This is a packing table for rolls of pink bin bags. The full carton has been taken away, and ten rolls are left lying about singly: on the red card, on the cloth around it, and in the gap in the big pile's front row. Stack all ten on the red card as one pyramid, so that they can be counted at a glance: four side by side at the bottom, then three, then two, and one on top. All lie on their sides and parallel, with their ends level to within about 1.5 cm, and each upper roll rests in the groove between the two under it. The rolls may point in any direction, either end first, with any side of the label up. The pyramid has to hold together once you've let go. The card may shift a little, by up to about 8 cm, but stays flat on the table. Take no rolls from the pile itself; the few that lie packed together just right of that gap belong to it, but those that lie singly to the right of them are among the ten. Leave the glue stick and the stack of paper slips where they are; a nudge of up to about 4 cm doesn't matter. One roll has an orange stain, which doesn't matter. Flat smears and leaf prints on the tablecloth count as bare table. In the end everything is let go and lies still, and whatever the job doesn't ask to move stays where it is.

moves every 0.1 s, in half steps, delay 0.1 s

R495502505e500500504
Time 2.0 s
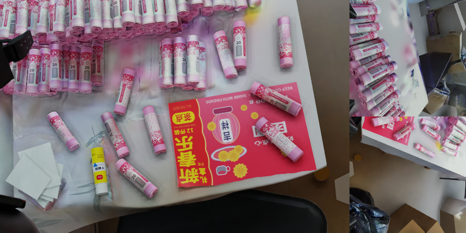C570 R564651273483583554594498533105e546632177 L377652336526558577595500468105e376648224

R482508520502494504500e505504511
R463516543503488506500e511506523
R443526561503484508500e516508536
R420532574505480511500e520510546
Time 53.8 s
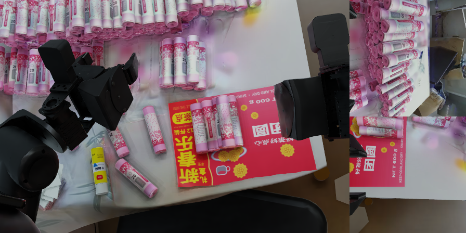C570 R516686292477595523597520514050e581593229 L422680326515554583599490488105e379649204

L536558427476478489500e505496471
L531556424477478491500e505494471
L528558418475480493500e505494471
L524556415471480493500e505494473
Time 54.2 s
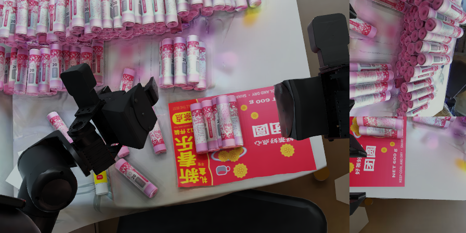C570 R516686292477595523597520514050e581593229 L428691312506566575598482507105e380648198

L520550415471482495500e503494477
L518544419473484497500e503494477
L515538424476486499500e502494480
L512532434480488498500e502496484
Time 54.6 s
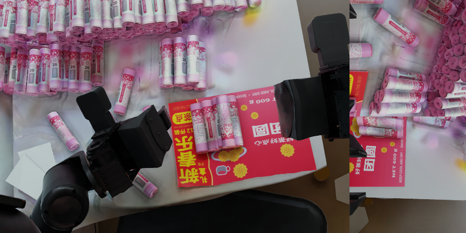C570 R516686292477595523597520514050e581593229 L432700295499579561596483524105e381647194

L509526444482492498500e500496486
L505520457486494500500e501498490
L503510475492496501500e501498494
L503504490e500500498
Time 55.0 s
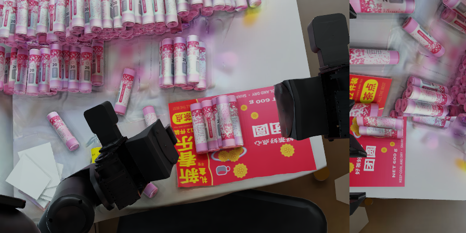C570 R516686292477595523597520514050e581593229 L433705285496585552594486531105e381646192

hold
hold
hold
hold
L498502502500500500460
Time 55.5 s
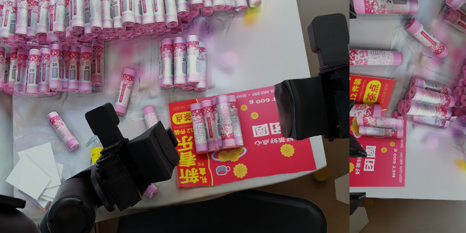C570 R516686292477595523597520514050e581593229 L433705284495586551594486532105e381646192

L498504504500502500460
L499506508500502500460
L497508510500500500466e479502525
L496510515500500500479e475504529
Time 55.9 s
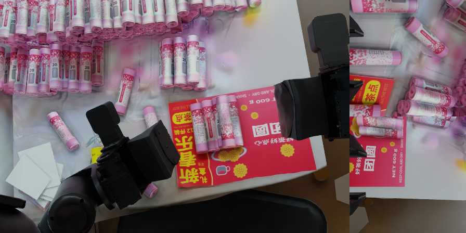C570 R516686292477595523597520514050e581593229 L433706285496586551594486531059e381646193

L496512517500502502489
L498520516
L496526515
L495522509500500500493
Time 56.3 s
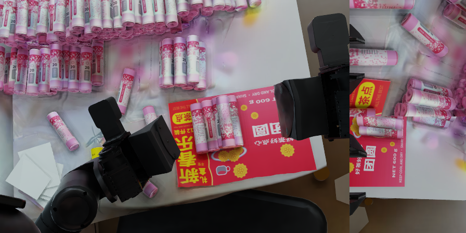C570 R516686292477595523597520514050e581593229 L433709288496586551594486531043e378647197

L497516504502498500493e486500514
L498506502502498500474e482498514
L502502498500502500477
L502500500500502500485
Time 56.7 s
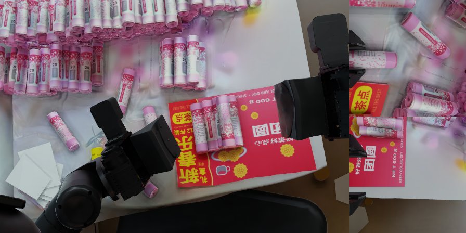C570 R516686292477595523597520514050e581593229 L432712289496586551594486531025e377647200

L500500500500500500495
L500488500
L500478500
L500462502500500500506
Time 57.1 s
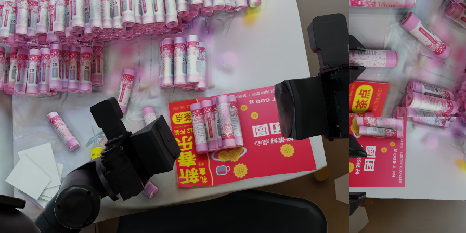C570 R516686292477595523597520514050e581593229 L432711289496586551594486531019e376647200

L500452500e485496508
L500466502e485498508
L502486504
hold
